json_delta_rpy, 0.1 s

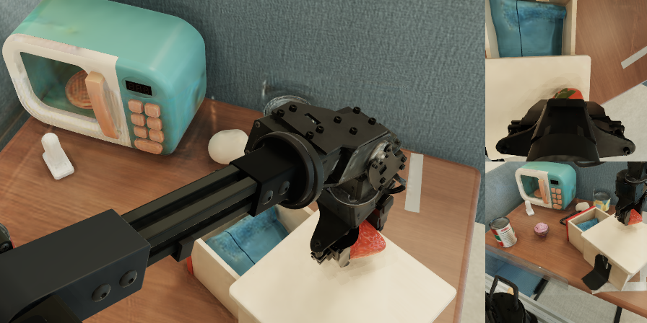R 320 -135 136, 18 -8 -98, 90 -40 19, 37. Camera 10 -153 596, 59 24 -77, 38 -93 0

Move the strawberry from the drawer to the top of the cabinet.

{"arm": {"position": {"x": 0.0, "y": -0.1, "z": 0.4}, "grip": 0.62}}
